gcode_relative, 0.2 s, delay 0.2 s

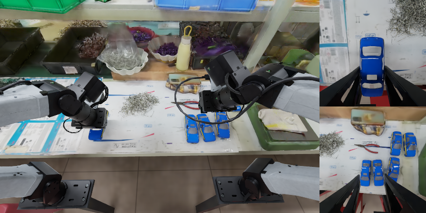R 242 -193 153, 53 6 -85, 8 -100 -2, 55. L 222 213 72, 34 1 -94, -1 -100 -2, 52. Camera -92 -7 552, 63 -3 -77, -2 -100 2

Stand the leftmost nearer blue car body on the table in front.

T1 G91 G1 X-2.1 Y11.3 Z-18.5 A0.3 B-0.5 C0.0 S53.6
T2 G91 G1 X-2.9 Y12.1 Z-17.8 A0.0 B-0.2 C0.7 S26.3
